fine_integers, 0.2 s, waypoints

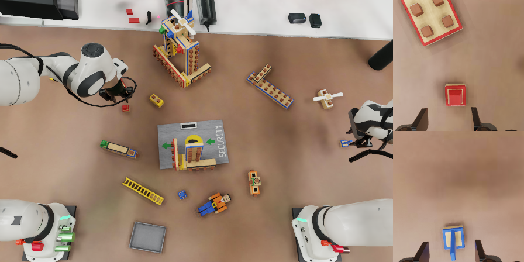R 359 -744 82, -1 3 -100, 100 1 -1, 55. L 518 300 89, 0 0 -100, 14 -99 0, 51. Camera -12 -4 1117, 35 -4 -93, 0 -100 4
35902,-74418,8232,-21984,-22108,-203,5502,51840,30045,8883,-31332,-2137,69,5145

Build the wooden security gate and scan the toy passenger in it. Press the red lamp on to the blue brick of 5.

35473,-75373,8123,-21430,-22951,42,5517,51843,30048,8882,-31332,-2133,74,5140
